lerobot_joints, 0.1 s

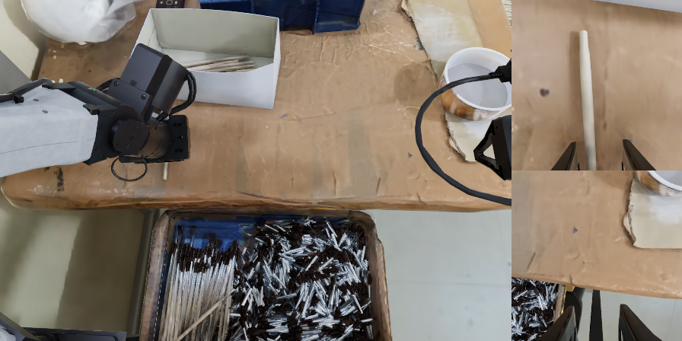R joints 8 72 59 -57 -1 -4, 268 -269 146, 33 7 -94, 20 -98 0, 30. L joints -26 100 51 -22 -11 -30, 332 181 15, 39 2 -92, 9 -100 1, 29. Camera 59 10 553, 39 4 -92, 4 -100 -2
{"right_j1.pos": 7.6, "right_j2.pos": 72.1, "right_j3.pos": 58.8, "right_j4.pos": -57.2, "right_j5.pos": -1.5, "right_j6.pos": -3.6, "right_grip.pos": 30, "left_j1.pos": -26.4, "left_j2.pos": 99.5, "left_j3.pos": 51.5, "left_j4.pos": -21.6, "left_j5.pos": -11.2, "left_j6.pos": -29.7, "left_grip.pos": 29}

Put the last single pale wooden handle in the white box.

{"right_j1.pos": 7.6, "right_j2.pos": 72.3, "right_j3.pos": 59.0, "right_j4.pos": -57.1, "right_j5.pos": -1.6, "right_j6.pos": -3.7, "right_grip.pos": 31, "left_j1.pos": -26.2, "left_j2.pos": 99.8, "left_j3.pos": 51.5, "left_j4.pos": -22.2, "left_j5.pos": -11.9, "left_j6.pos": -30.0, "left_grip.pos": 30}
